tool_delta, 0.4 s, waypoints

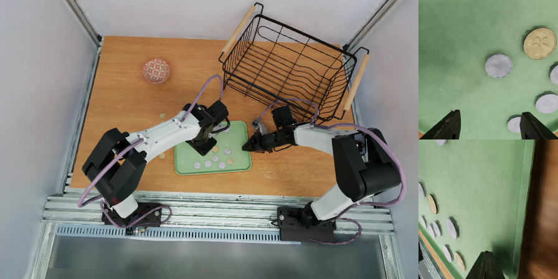R 150 809 229, -74 67 -7, 67 74 5, 0. L -23 767 223, -1 100 -1, 75 0 -66, 44. Camera 823, 1 95 31, 100 -1 0

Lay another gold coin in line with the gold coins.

R499510502494500501500 L543537527500499512501
